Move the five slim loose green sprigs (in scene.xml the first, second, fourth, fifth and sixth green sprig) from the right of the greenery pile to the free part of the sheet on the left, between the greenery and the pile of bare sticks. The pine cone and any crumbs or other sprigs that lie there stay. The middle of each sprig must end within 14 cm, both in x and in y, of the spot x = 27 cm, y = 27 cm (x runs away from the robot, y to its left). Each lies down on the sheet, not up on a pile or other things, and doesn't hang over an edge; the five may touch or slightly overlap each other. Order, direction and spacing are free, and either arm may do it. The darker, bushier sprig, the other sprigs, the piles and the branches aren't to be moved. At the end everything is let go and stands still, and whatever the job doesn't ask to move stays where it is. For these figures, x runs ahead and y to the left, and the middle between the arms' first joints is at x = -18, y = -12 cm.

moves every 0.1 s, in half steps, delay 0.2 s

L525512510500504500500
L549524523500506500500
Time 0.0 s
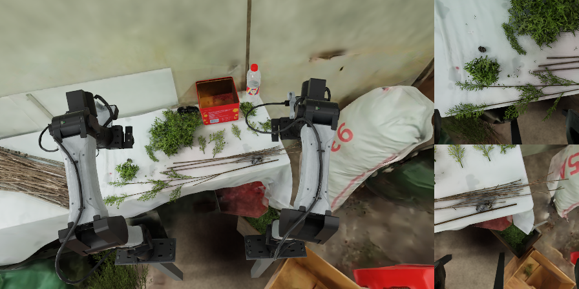C555 R547660364498589546600502501098 L410660360498588548600500504098

L544520520
L547520521502502500493
L554522525504502499493
L565528527502504500500
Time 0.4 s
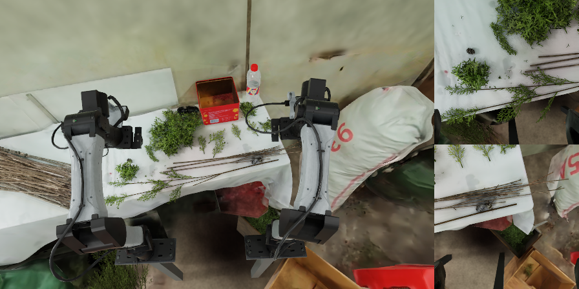C555 R547660364498589546600502501098 L416664362500589546600500499097

L565530527502504500494
L566530531502506500494
L564534531500506500500
L566536533500506500493
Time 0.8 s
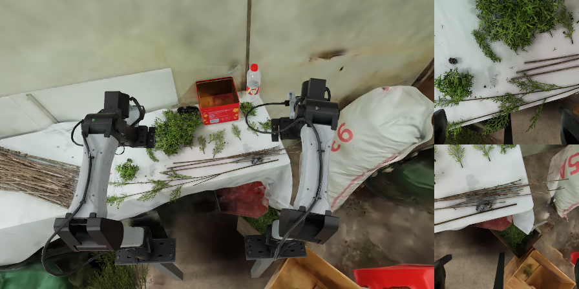C555 R547660364498589546600502501098 L427668367503588548600500493088

L566536533500508500493
L566536531500508500500
L566536531500508500493
L568538532500510500493
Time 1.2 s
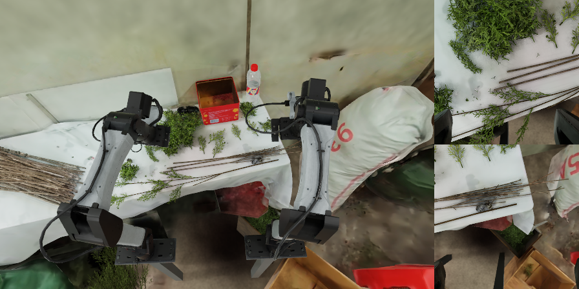C555 R547660364498589546600502501098 L439674372507588548599500485080

L566536531500510500500
L568538530498510500493
L570538532500512500493
L570536532500512500500
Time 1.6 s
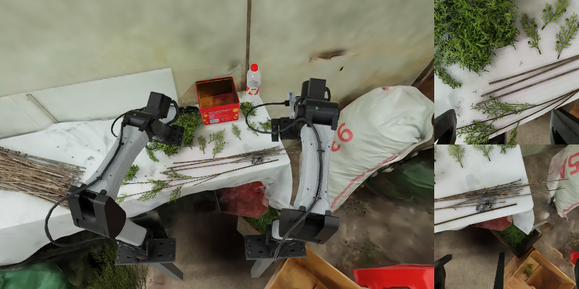C555 R547660364498589546600502501098 L450680377510588547598500478072

L570532532502512500493
L572530533502512500494
L571526535504512499500
L572526537504510499494
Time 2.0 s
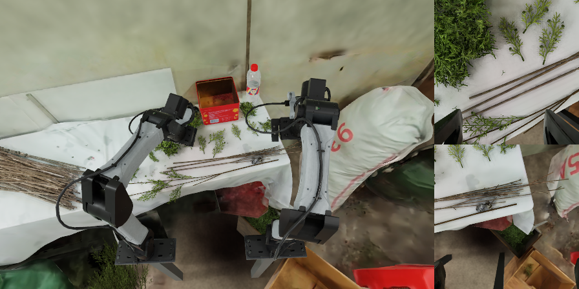C555 R547660364498589546600502501098 L463689382514589544595501469062

L573524541508510498494
L571522542507510496500
L561534536507510496495
L554542532507510496495
